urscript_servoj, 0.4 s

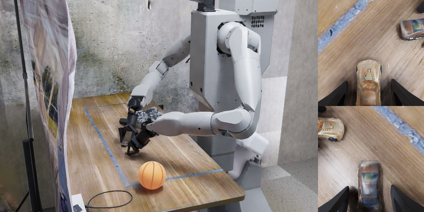R joints -28 -43 63 102 -49 -43 -6, 512 -44 16, 39 44 -81, 74 -67 0, 55. L joints 28 46 -63 -103 49 42 -5, 517 76 20, 41 -42 -81, -73 -68 -2, 55. Camera 957 1705 873, -32 -88 -34, -94 34 0
servoj([-0.4821, -0.7501, 1.0983, 1.7831, -0.8572, -0.7522, -0.1103]) # right
rq_move(101) # right
servoj([0.4813, 0.7994, -1.0929, -1.7947, 0.8552, 0.7310, -0.0951]) # left
rq_move(99) # left

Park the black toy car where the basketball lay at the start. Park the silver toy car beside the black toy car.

servoj([-0.5206, -0.8117, 1.1213, 1.8644, -0.9433, -0.7701, -0.1600]) # right
rq_move(98) # right
servoj([0.5065, 0.8570, -1.1123, -1.8784, 0.9307, 0.7483, -0.1491]) # left
rq_move(97) # left
